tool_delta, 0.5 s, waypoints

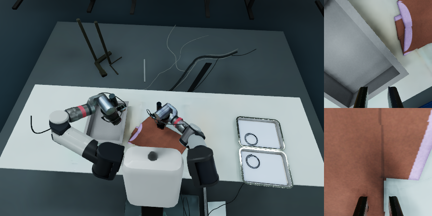R 22 1323 553, -1 100 -1, 51 1 86, 26. L -315 1137 504, 0 100 0, 73 0 -68, 25. Camera 1343, 1 88 47, 100 -1 0

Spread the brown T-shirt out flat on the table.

R499504504499500500499 L500500500500500500501
